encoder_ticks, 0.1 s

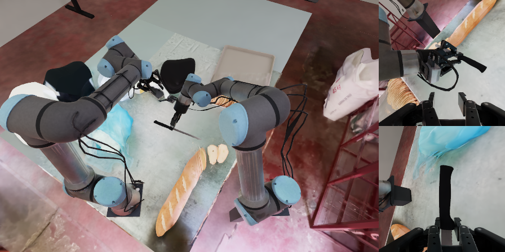R joints 115 -59 97 -110 -55 130, 386 133 188, -46 41 -78, 78 -22 -58, 28. L joints 75 -76 97 -106 -125 -27, 527 199 349, -22 -53 -82, -30 84 -46, 46. Camera -170 15 1193, 49 2 -87, 0 -100 -2
3352,1377,3151,793,1420,3527,28,2901,1185,3147,845,629,1737,46

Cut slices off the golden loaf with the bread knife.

3206,1359,3306,621,1652,3781,0,2868,1215,3201,747,612,1697,45
